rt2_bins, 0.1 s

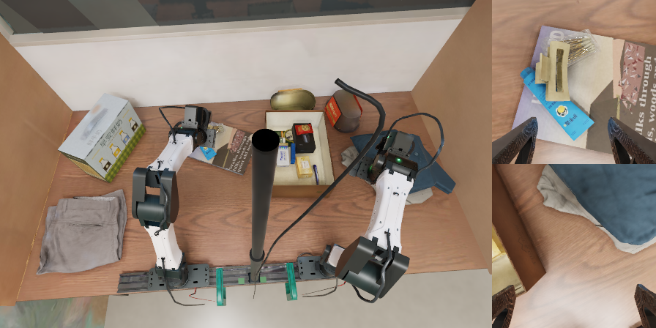R 249 -391 217, 35 -20 -91, -50 -87 0, 92. L 490 152 128, 54 -13 -83, -23 -97 1, 58. Camera -104 18 1007, 47 -2 -88, -6 -100 -2

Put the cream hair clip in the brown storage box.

0 128 128 128 128 128 128 3 128 128 128 128 128 128 96
